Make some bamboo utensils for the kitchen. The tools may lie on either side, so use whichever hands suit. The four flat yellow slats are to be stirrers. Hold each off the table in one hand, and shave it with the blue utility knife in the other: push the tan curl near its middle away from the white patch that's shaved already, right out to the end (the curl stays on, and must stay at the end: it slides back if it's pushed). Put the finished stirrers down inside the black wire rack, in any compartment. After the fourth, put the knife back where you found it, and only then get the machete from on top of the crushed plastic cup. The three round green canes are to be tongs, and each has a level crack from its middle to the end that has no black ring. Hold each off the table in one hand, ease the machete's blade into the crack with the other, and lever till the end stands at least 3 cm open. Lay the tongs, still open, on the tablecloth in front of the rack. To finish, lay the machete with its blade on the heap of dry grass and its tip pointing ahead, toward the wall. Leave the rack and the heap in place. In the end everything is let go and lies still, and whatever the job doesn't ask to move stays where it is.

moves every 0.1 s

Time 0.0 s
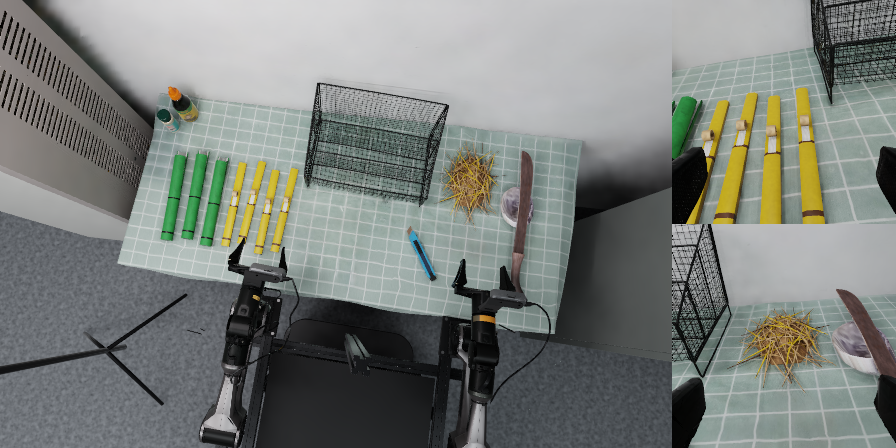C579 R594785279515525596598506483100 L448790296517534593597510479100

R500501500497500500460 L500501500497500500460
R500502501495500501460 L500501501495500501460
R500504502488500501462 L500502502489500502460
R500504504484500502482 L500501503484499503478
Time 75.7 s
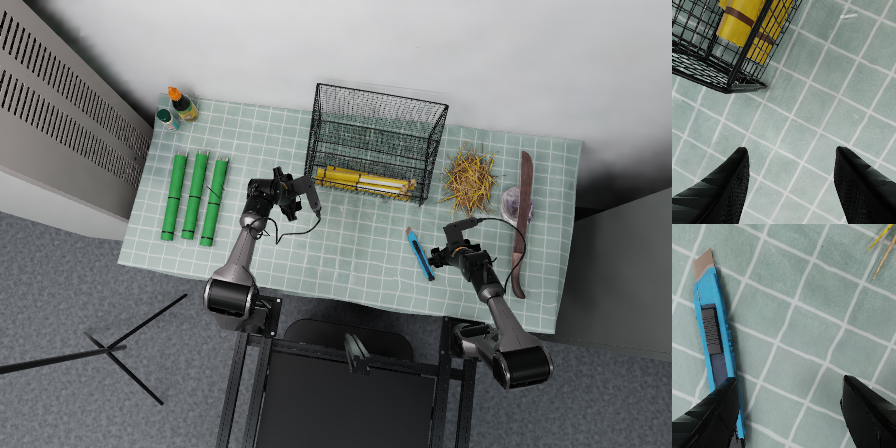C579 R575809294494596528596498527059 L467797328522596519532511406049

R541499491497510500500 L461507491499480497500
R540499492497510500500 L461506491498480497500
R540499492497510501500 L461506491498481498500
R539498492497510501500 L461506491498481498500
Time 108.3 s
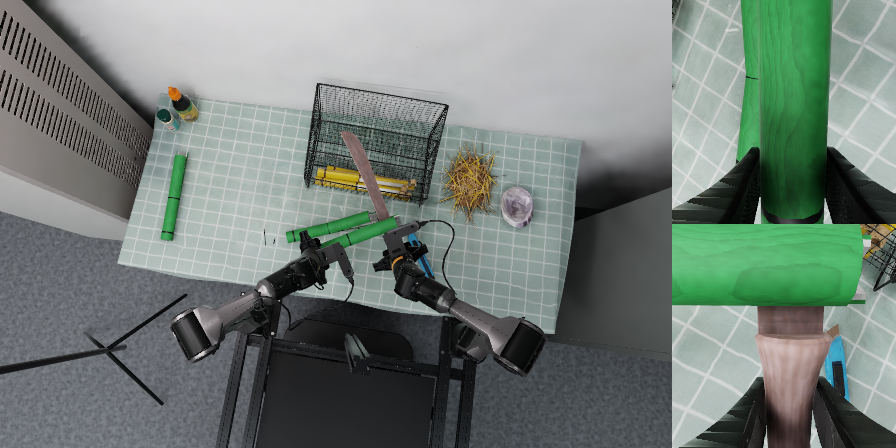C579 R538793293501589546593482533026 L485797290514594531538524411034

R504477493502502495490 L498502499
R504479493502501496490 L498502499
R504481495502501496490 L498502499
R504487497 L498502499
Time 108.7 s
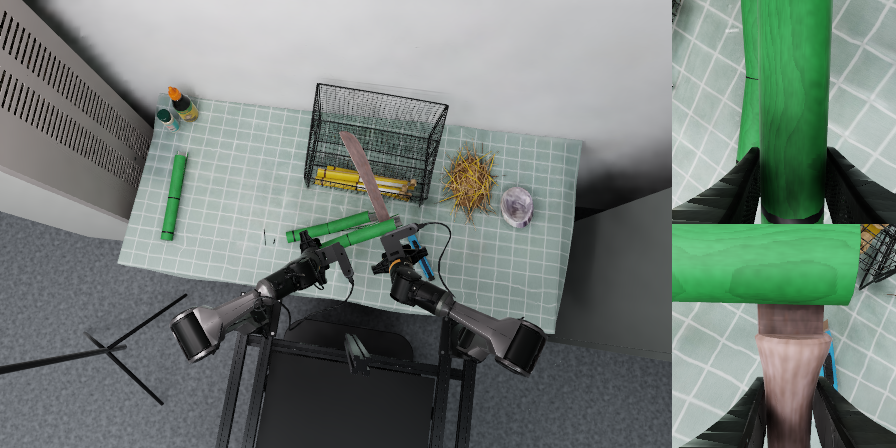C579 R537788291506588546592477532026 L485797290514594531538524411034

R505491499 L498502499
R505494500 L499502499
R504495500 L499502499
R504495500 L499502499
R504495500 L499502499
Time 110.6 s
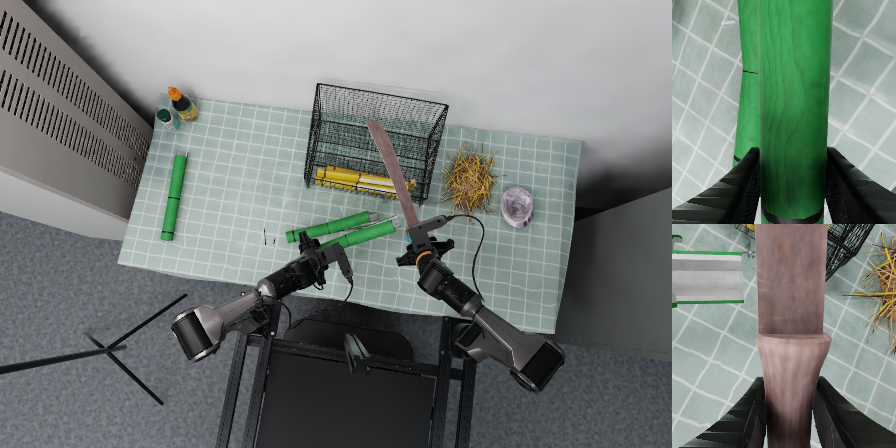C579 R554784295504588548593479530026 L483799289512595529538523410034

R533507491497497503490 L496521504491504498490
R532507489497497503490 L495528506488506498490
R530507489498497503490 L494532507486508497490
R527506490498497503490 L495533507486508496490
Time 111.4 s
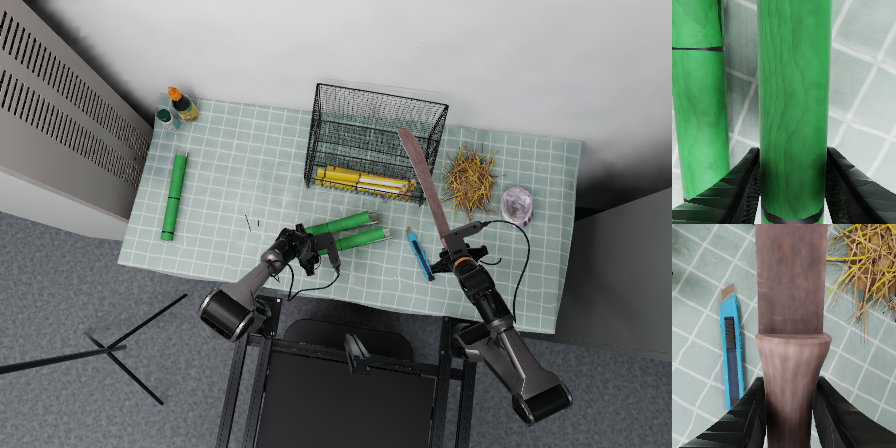C579 R573785291502590545593482533026 L478820290516599500527495404034

R494505500500498503490 L501530503
R493504501500499503490 L502526503
R494504501500499503490 L502518503
R494504501500499503490 L501512502
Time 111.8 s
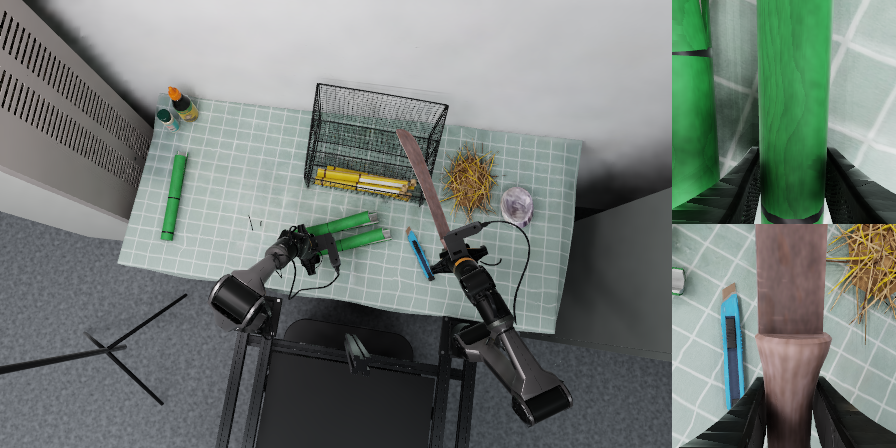C579 R572785291501589545593482533026 L479827291518598500526496403034

R494504501 L499508499
R496503501 L498505498
R498502501 L498504497
L498503497
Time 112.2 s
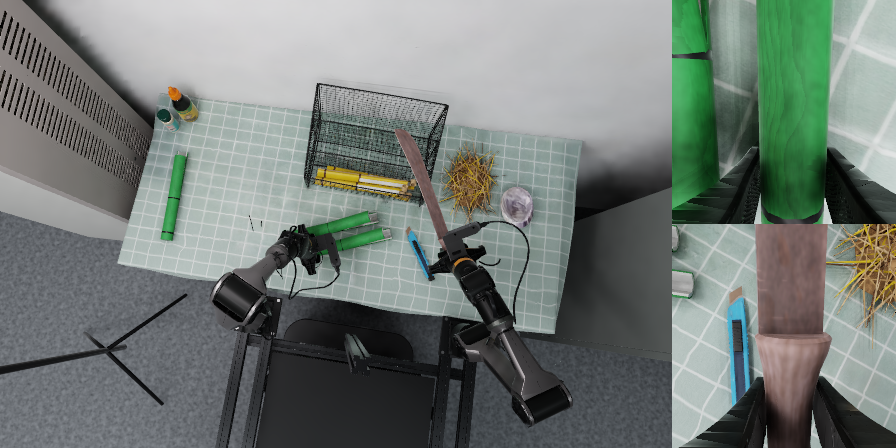C579 R571785291499589545593485534026 L479828291518598501525496403034

L498503497499499500515
L498503497499499500515
L498503497499500500513
hold
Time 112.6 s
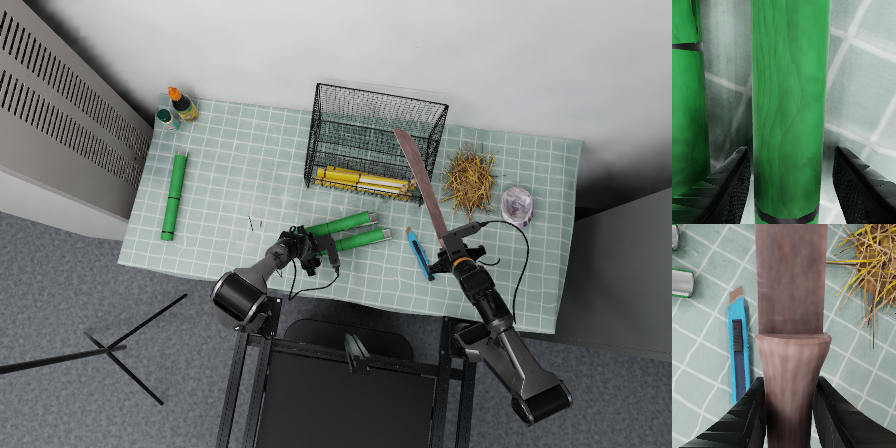C579 R571786291499589545593485534026 L479829290518598500527495404047

hold
hold
L500491501501500499500
L500482501501500498500
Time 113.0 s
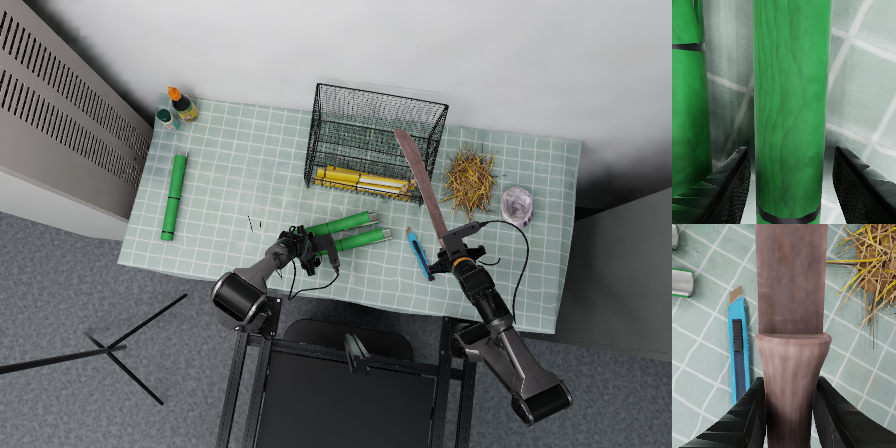C579 R571786291499589545593485534026 L479828291519598500527495404047

L498469501501499496500
L495459501501499495500
L496464502501499496500
L487472504501496497500
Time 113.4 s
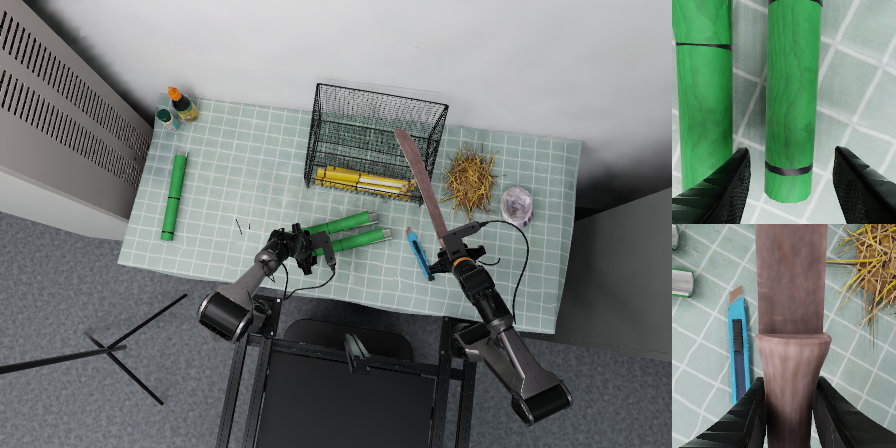C579 R571786291499589545593485534026 L477818291523597502529495404047

L478478507501493498500
L467484509502490499500
L462489510501489500500
L459493509501489500500
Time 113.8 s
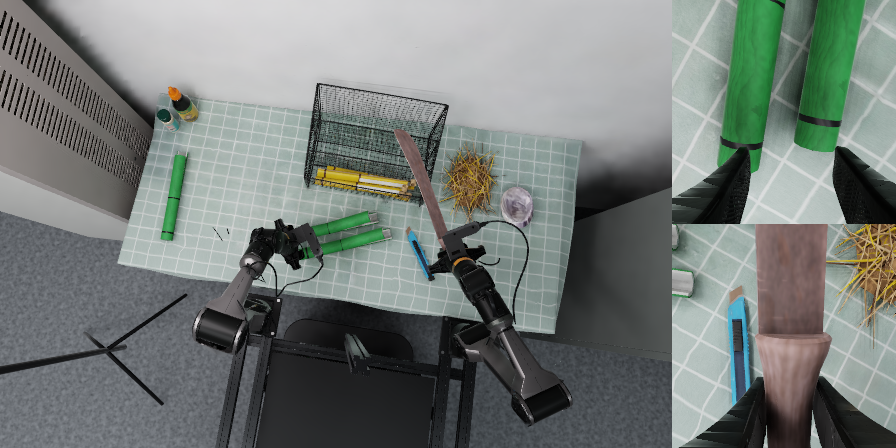C579 R571786291499589545593485534026 L469814294524597506540496409047

L458496507500489500500
L458497506500488500500
L459496506499488500500
L459496506500488500500
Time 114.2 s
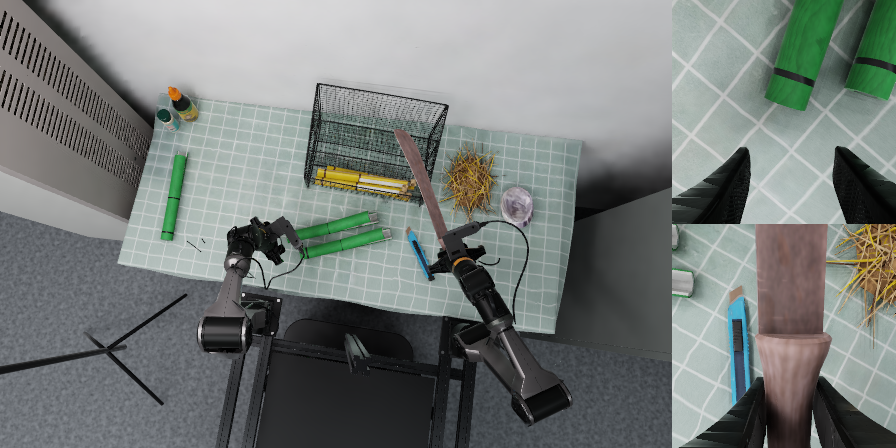C579 R571786291499589545593485534026 L452813298522597510556496417047

L459496507500488500500
L459495509500488499500
L460495510500487499500
L460495511500487499500
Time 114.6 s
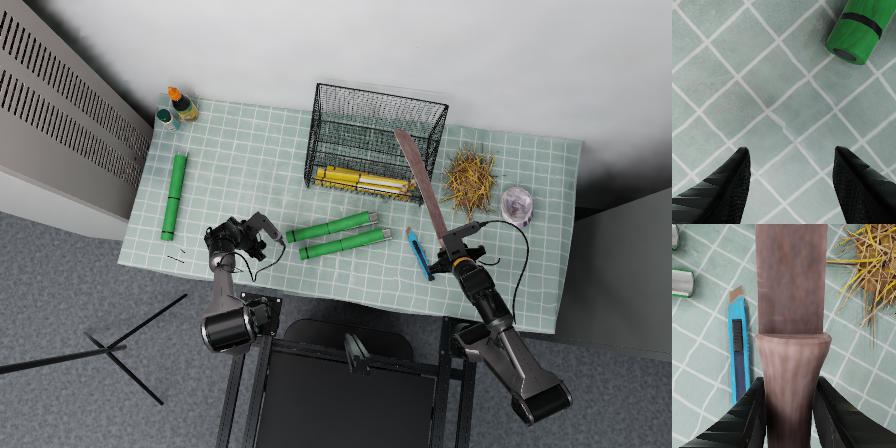C579 R571786291499589545593485534026 L438813300520597513568496427047

L459495511500487499500
L459495512500488500500
L459495512500488500500
L459495511500487500500
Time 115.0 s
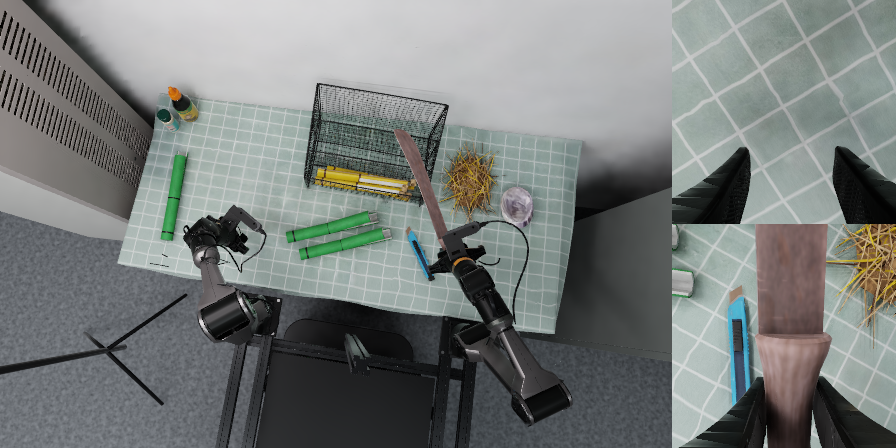C579 R571786291499589545593485534026 L424813304518597517579496439047

L458496510500487499500
L458496510500487499500
L458496510500488500500
L458495511500488500500
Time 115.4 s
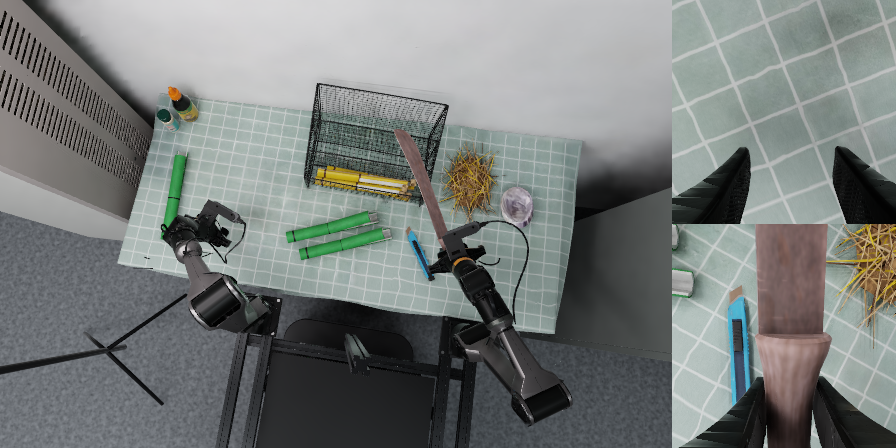C579 R571786291499589545593485534026 L410813307516597520588496452047

L458495511500487500500
L457495510500487500500
L457496509499486500500
L457496509499486500500
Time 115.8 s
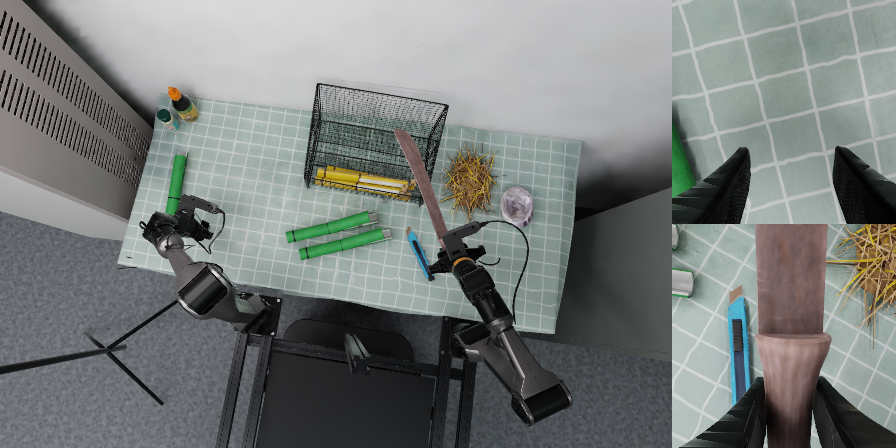C579 R571786291499589545593485534026 L398812310513597522593496464047

L457495509499486499500
L458495509500487499500
L462495508500488500500
L471496506499491500500
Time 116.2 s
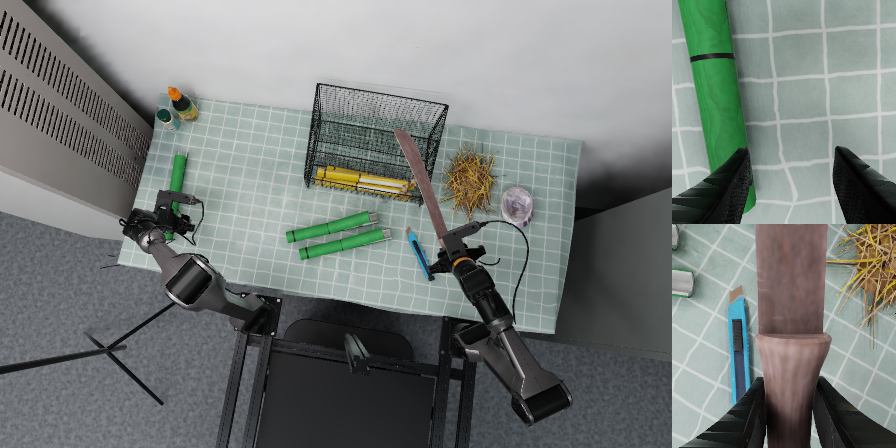C579 R571786291499589545593485534026 L382812314509597524598495481047

L477496505499492500500
L480496504499494500500
L482496503499494500500
L485495502499495500500
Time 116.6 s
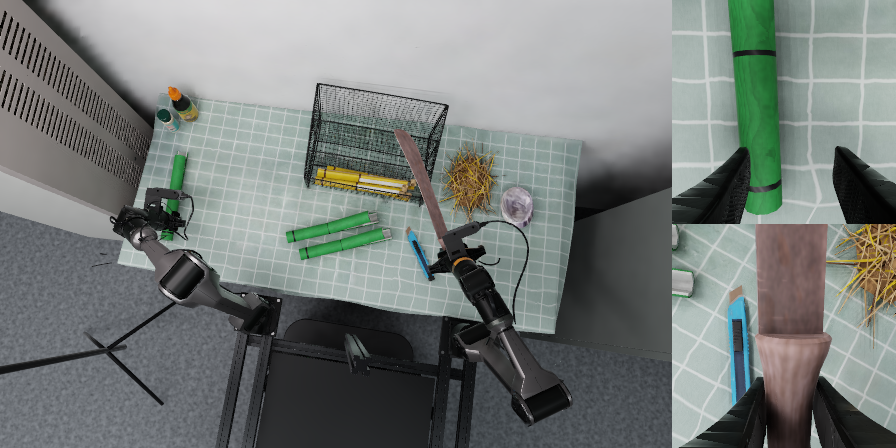C579 R571786291499589545593485534026 L376812315508597524599495488047

L488495502499496500500
L491496502
L491496502500498500500
L491496501500498500500
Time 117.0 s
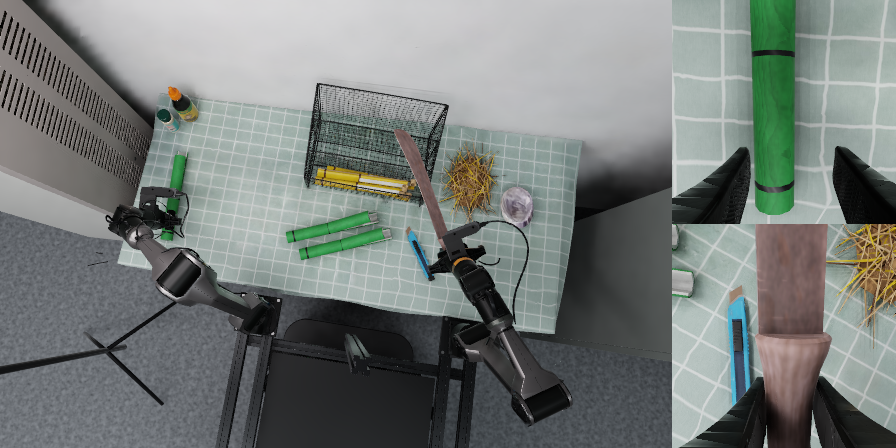C579 R571786291499589545593485534026 L373812316507597524599495491047

L490495501500497500500
L491495502
L494495502
L497496501
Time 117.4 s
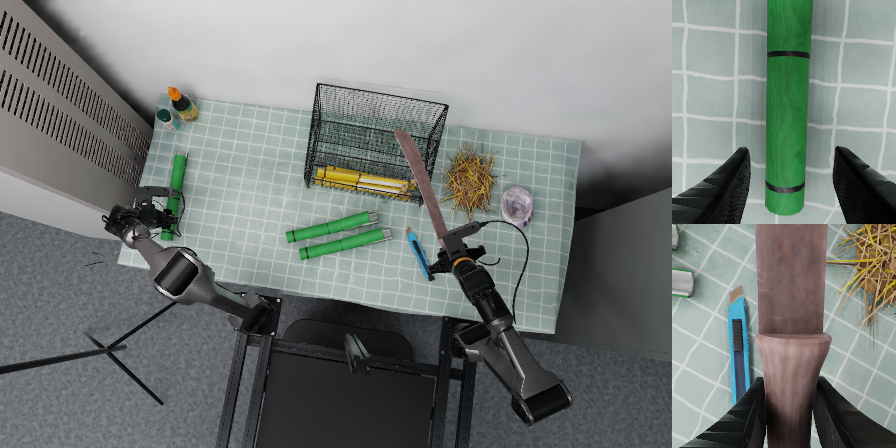C579 R571786291499589545593485534026 L371812316507597524600495494047

L498496500
L499495500
L499495500
L499496500
L499496500
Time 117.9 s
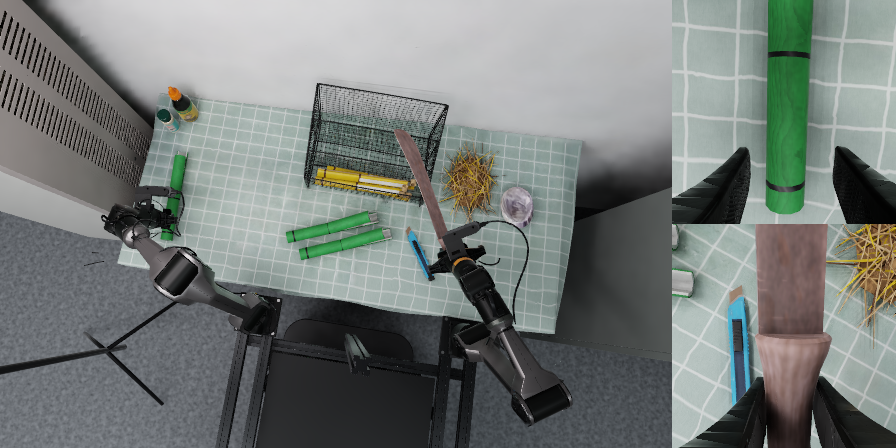C579 R571786291499589545593485534026 L371812316507597524600494494047

L499497500
L499498500
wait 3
L499505498499500500500
L499511495498501501500
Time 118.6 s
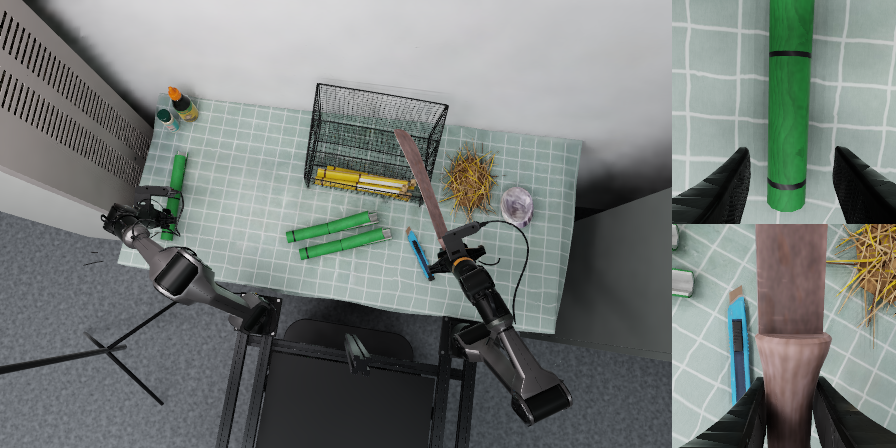C579 R571786291499589545593485534026 L370812316507597523600495494047

L498521491496502501500
L498532487494502501500
L498536487495502500500
L499535489496502500500
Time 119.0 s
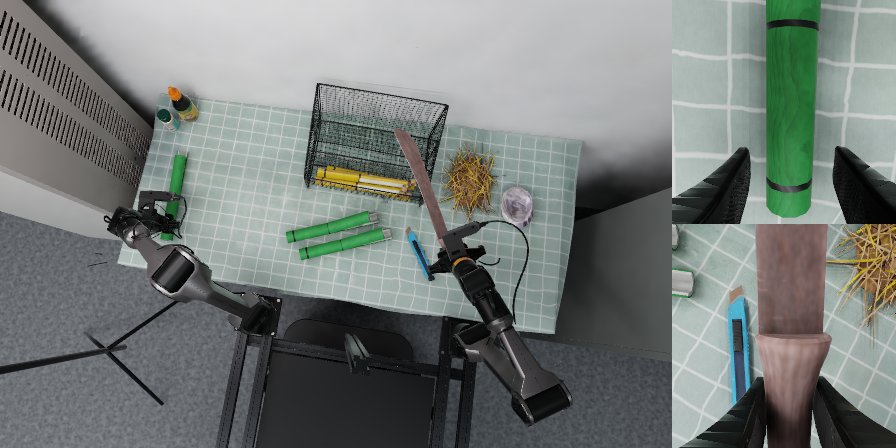C579 R571786291499589545593485534026 L370819312507598518600494493047

L499531493497502500500
L500528496
L501522498
L501518498
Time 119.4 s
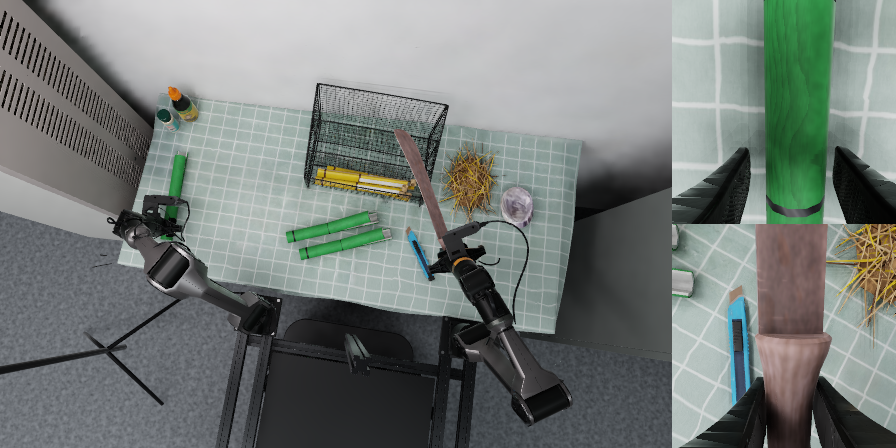C579 R571786291499589545593485534026 L369827311507598516600494492047

L502513499
L503509499
L503506499
L503505500
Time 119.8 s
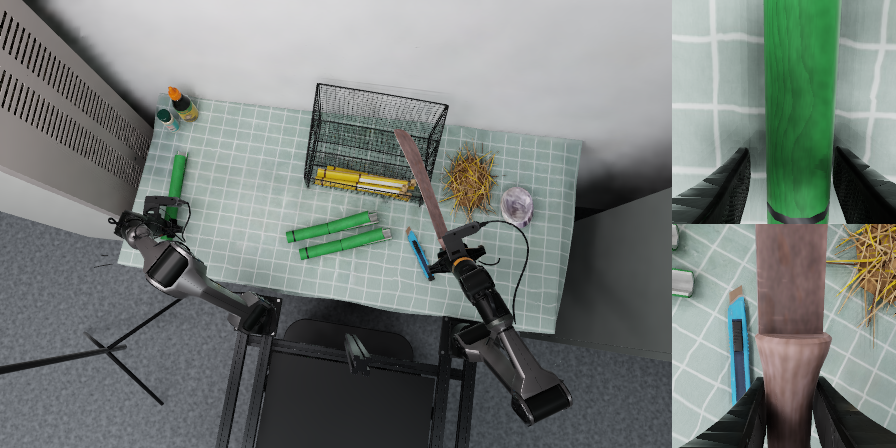C579 R571786291499589545593485534026 L369828311507598516600495492047

L503505500500500500460
L503505500500500500460
L503505500500500500467
L502504499500500500467
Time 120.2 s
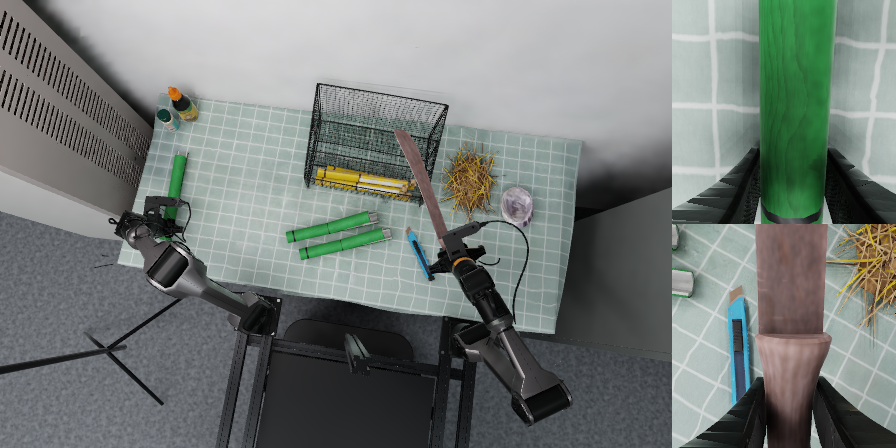C579 R571786291499589545593485534026 L369828311506598516600495492034

L502504499500500500467
L501495499503500499490
L502487500505500499490
L507474500508501499490
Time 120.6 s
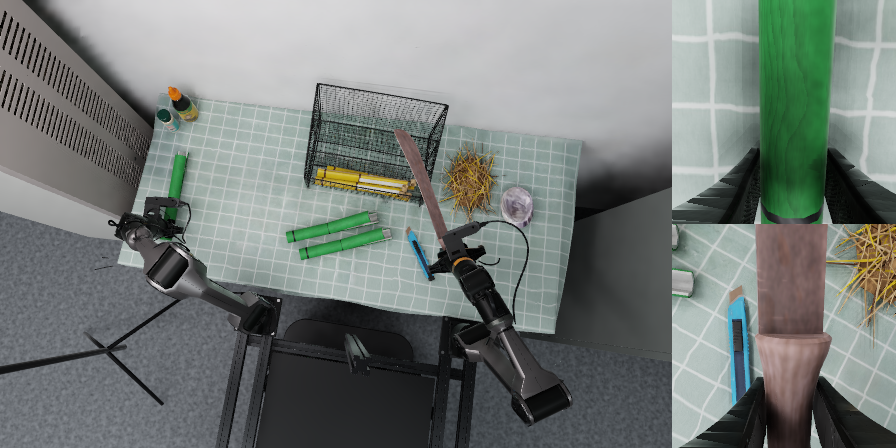C579 R571786291499589545593485534026 L370827311507598519599495491034

L510461500511502499490
L508465501509502500490
L517470499507505500490
L527476497505507501490
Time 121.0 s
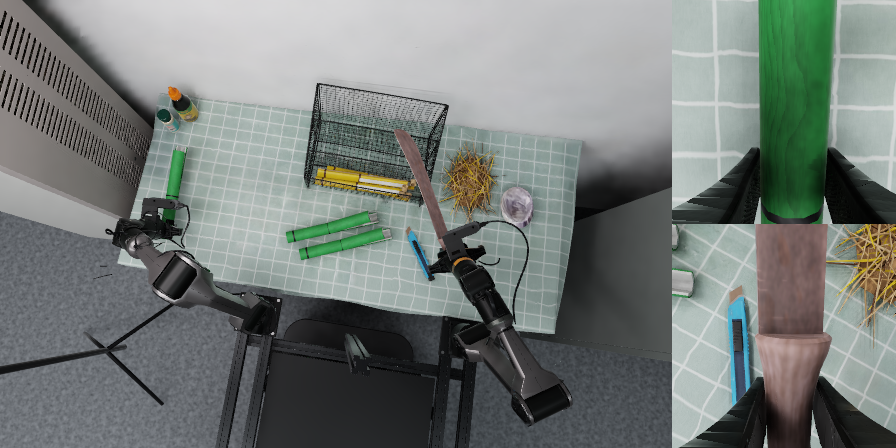C579 R571786291499589545593485534026 L372819311507596526599496489034

L537478494504509501490
L541480494503511502490
L543481495503512503490
L544482496503512503490
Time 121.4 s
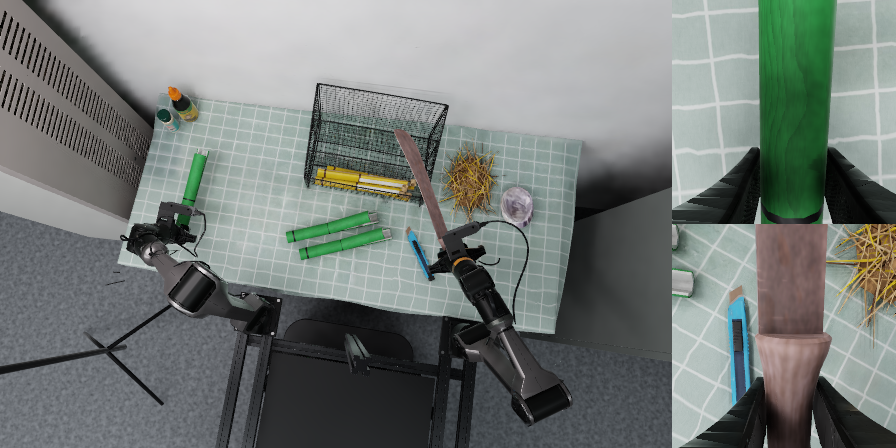C579 R571786291499589545593485534026 L386813307509596528597498477034

L543483496503512503490
L542483496503511503490
L541483496503511504490
L542483495503511503490
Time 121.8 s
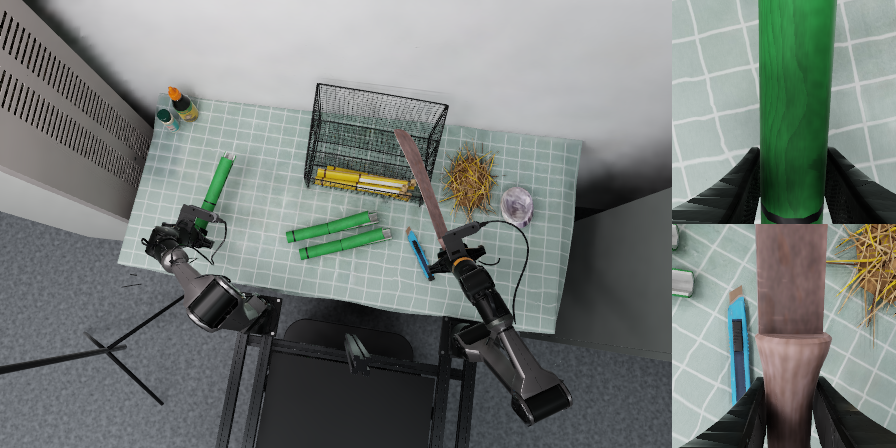C579 R571786291499589545593485534026 L398810305509595528594501466034

L542484494503512503490
L542484493503512503490
L543485492502512503490
L544485492502512503490
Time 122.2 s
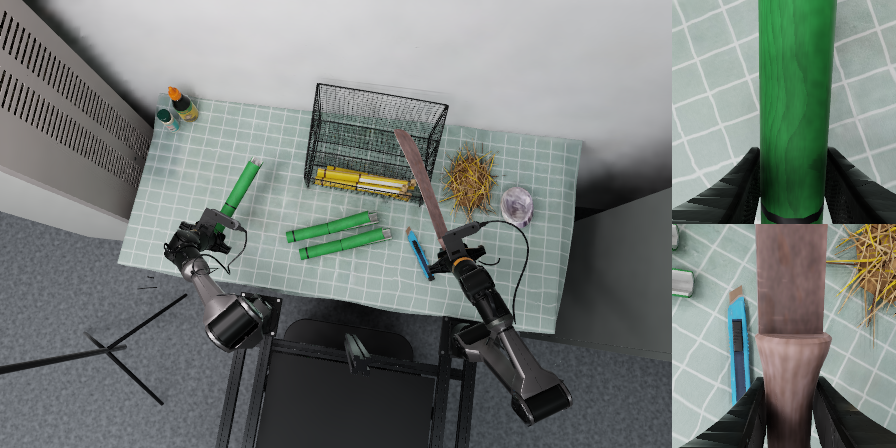C579 R571786291499589545593485534026 L413805303509595530588507452034

L544486491502511503490
L543487491501511502490
L543489491501511502490
L543491491501511502490
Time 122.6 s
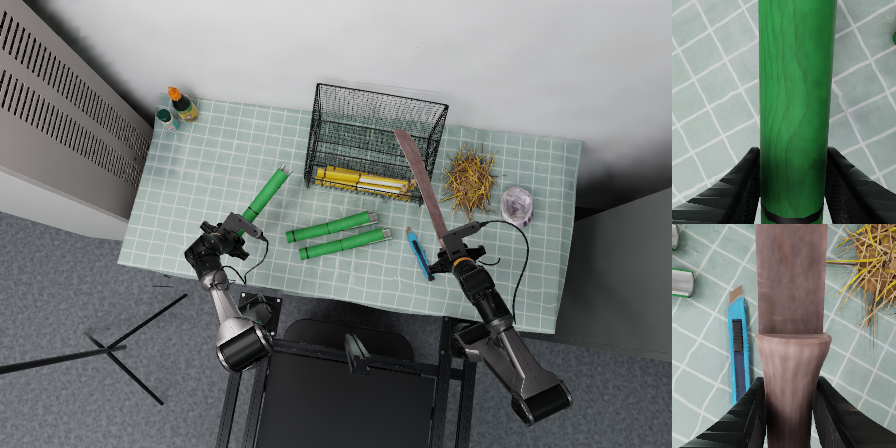C579 R571786291499589545593485534026 L428801301510595530580510441034

L543492490502510503490
L543494490502510503490
R496500502 L542495491502510503490
R493500504 L542495491502509502490
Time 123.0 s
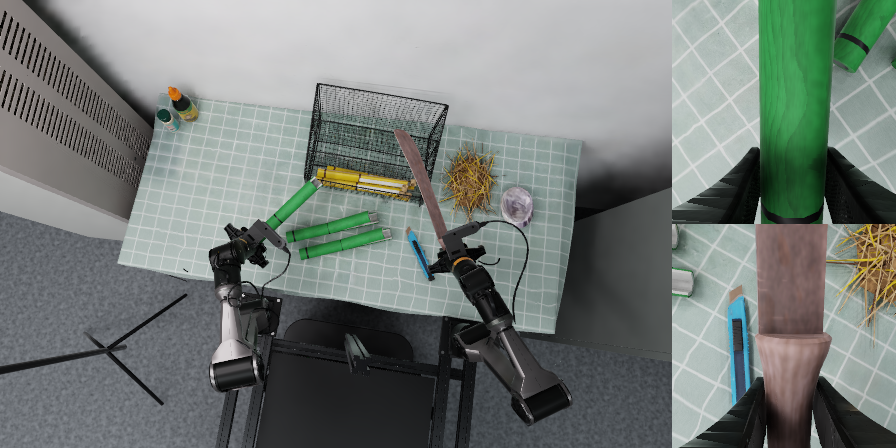C579 R571786291499590544593485534026 L443801297512595529570512430034

R484500508 L541494493503509503490
R476498513 L541493494503509503490
R470496517 L540493495504509503490
R468496519 L541492496505509502490
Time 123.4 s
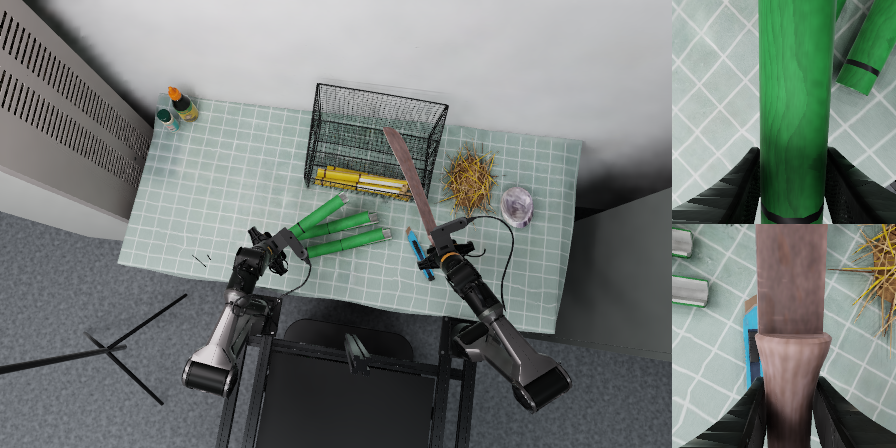C579 R563787294499590543593485534026 L456801293511596527560515421034

R468496519 L542491498506509502490
R470497518 L543490499506509501490
R477497514 L543489500506508500490
R484496510 L541490501505507500490
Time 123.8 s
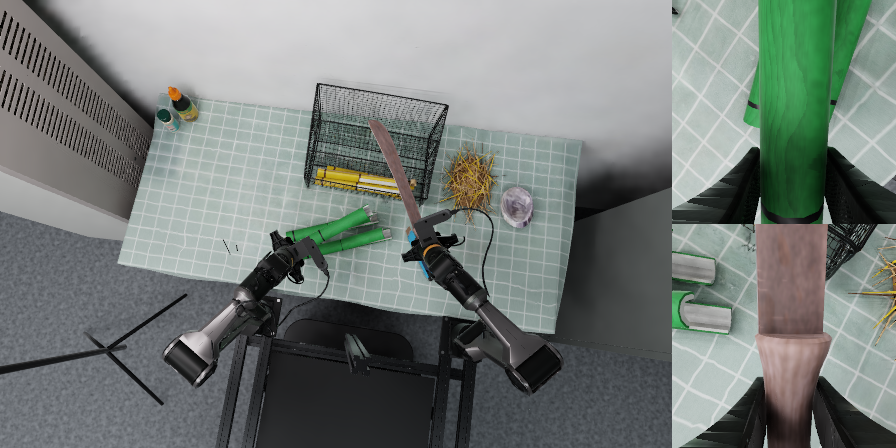C579 R555788298499590543593484534026 L467800290511595528550519416034

R490496507 L534490503505506499490
R495496505 L529491504504505499490
R498496504 L525491503504504499490
R499496503 L523491503504504498490
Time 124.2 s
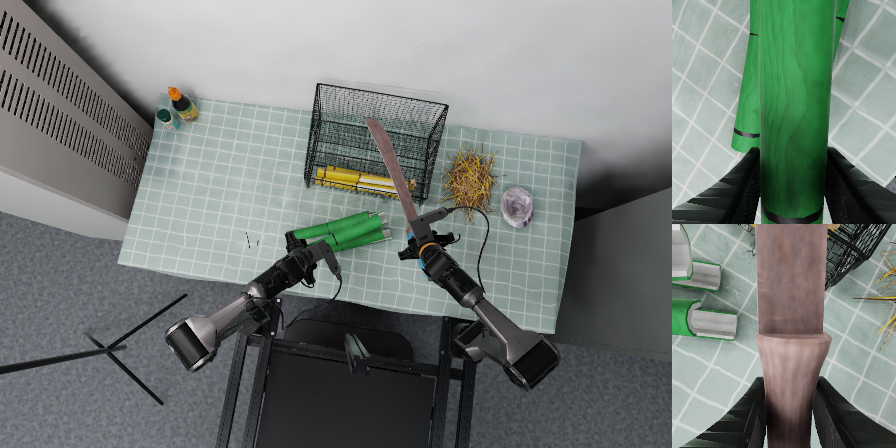C579 R553788299499590543593484534026 L476800289510595528544521412034

R499495503 L521491503504503498490
R499495502 L518491504503503498490
R499495502 L515491505503502498490
R500497502 L514491504503502498490
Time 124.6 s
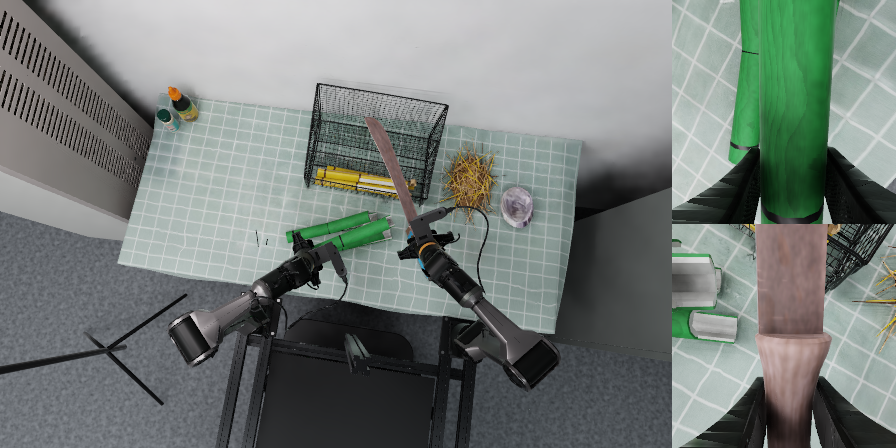C579 R552787300499590544593484534026 L480800288511595528541522411034

R500498501 L515492504503502498490
L515492503503502498490
L514492504503501498490
L511492504503501498490
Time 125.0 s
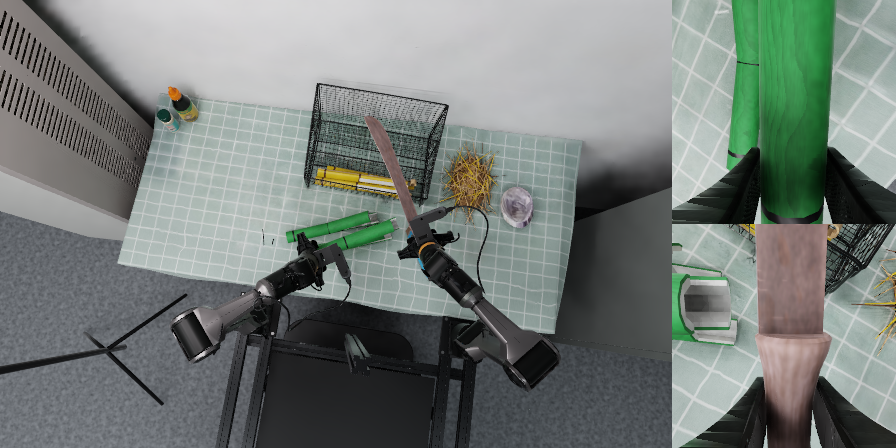C579 R552787300499589545593484534026 L482800288511595528539522410034

L508492505503500498490
L507492505503500497490
L506492505503500497490
L506492504502500497490
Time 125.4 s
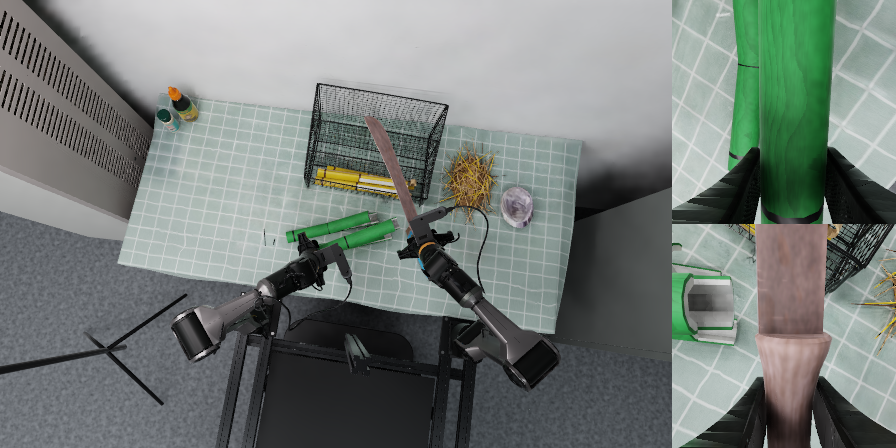C579 R552787300500589545593484534026 L483799288511595529538523411034

L506493504502500498490
L504495503
L502497501
hold
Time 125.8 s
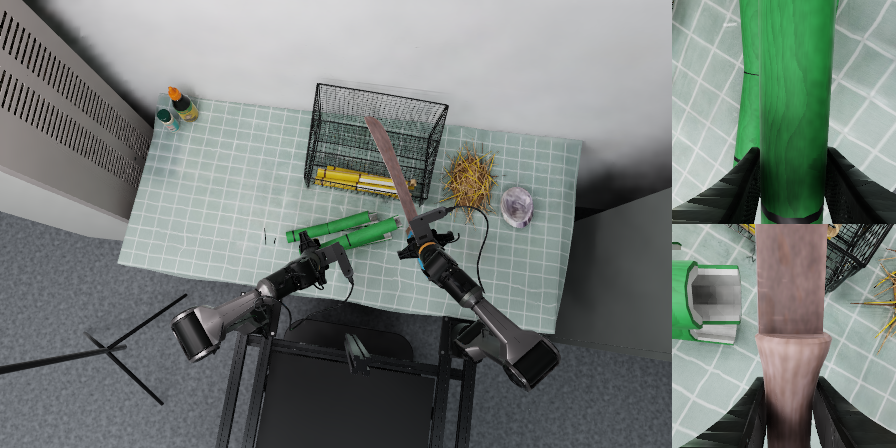C579 R552787300500589545593484533026 L484798289512594530539524411034

hold
hold
R498503497
R495507494
R492514491
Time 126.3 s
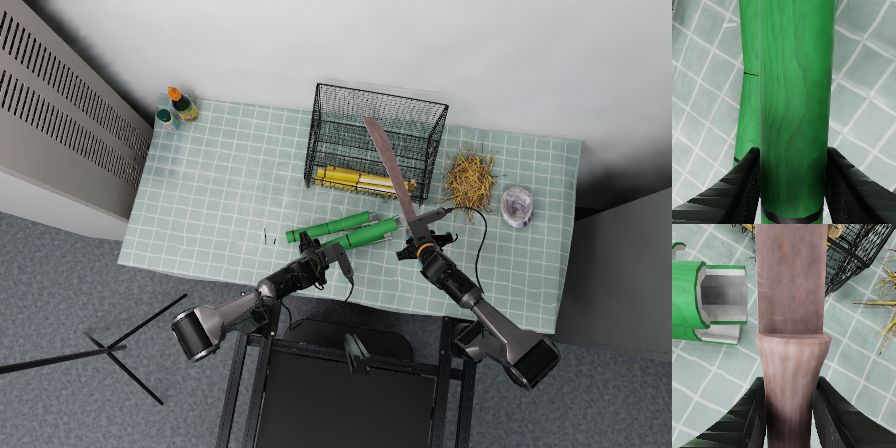C579 R551787299500589545593484533026 L484798289512594530539524411034

R491520488
R493522493
R495521498
R497517502
